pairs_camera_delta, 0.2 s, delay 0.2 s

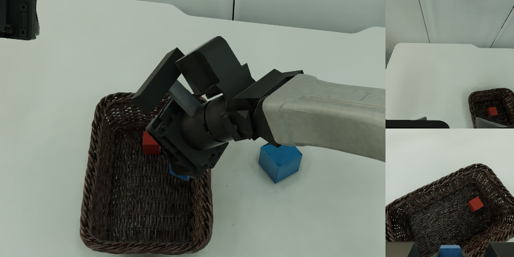R -13 51 877, -56 23 80, 48 -70 53, 26. L -247 -134 800, 12 -21 97, 99 11 -10, 74. Camera 860, 0 -61 -79

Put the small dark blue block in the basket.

R: position x=-28 y=+15 z=-14 rotation rx=-0.1 ry=+14.0 rz=+19.6 grip=-26 | L: position x=+0 y=+0 z=+0 rotation rx=-0.1 ry=+0.0 rz=+0.0
